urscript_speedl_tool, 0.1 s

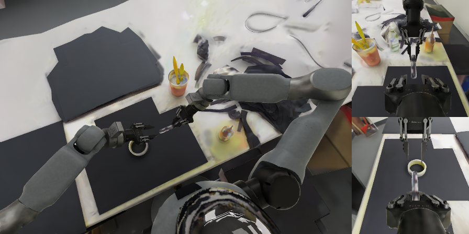R -11 886 298, -56 79 -26, -42 1 91, 18. L -96 854 259, 69 65 31, 42 -1 -91, 40. Camera 1056, 0 93 36, 100 0 0

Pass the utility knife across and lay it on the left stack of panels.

speedl(in_tool([-0.004, 0.000, -0.001, 0.00, 0.00, 0.00]), a=5) # right
rq_move(255) # right
speedl(in_tool([0.003, 0.008, 0.081, 0.00, 0.00, 0.00]), a=5) # left
rq_move(154) # left
